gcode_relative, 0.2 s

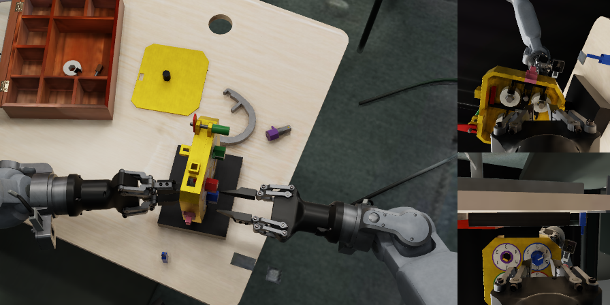R 384 161 80, -23 97 1, -97 -23 0, 31. L 375 224 82, 44 -89 -7, -25 -5 -97, 23. Camera 108 33 1015, 35 15 -92, 40 -92 0

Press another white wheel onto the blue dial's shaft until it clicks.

T1 G91 G1 X5.8 Y-26.4 Z24.0 A0.0 B0.0 C0.0 S31.9
T2 G91 G1 X0.0 Y0.0 Z0.0 A0.0 B0.0 C0.0 S23.2
